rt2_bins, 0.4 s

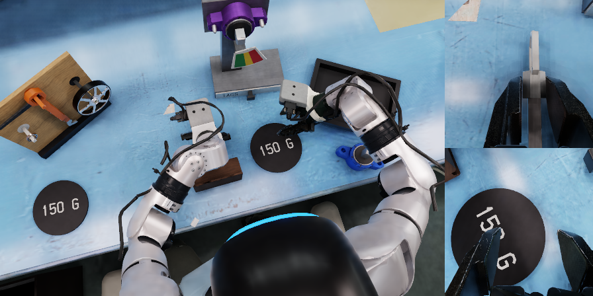R 299 -155 47, 9 58 -81, 90 -39 -19, 50. L 339 29 18, 60 3 -80, 5 -100 1, 18. Camera 80 40 720, 27 -6 -96, -23 -97 0

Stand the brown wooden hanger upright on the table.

0 128 128 128 128 128 128 98 126 131 137 128 116 128 214
